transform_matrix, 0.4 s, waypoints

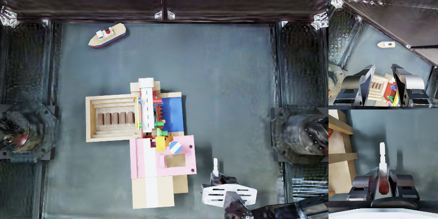R -139 -168 67, 24 12 -96, -6 -99 -14, 13. L 196 361 394, 44 -24 -86, 39 -81 43, 32. Camera 0 1 699, 12 0 -99, 1 -100 0
right matrix: 0.970 -0.063 0.235 -0.139 -0.094 -0.988 0.124 -0.168 0.225 -0.142 -0.964 0.067; gripper: 0.013
left matrix: 0.808 0.392 0.440 0.196 0.528 -0.813 -0.244 0.361 0.263 0.430 -0.864 0.394; gripper: 0.032

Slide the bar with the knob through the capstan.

right matrix: 0.924 -0.328 0.199 -0.143 -0.368 -0.902 0.224 -0.175 0.106 -0.281 -0.954 0.094; gripper: 0.000
left matrix: 0.808 0.393 0.440 0.196 0.528 -0.813 -0.243 0.361 0.262 0.429 -0.865 0.394
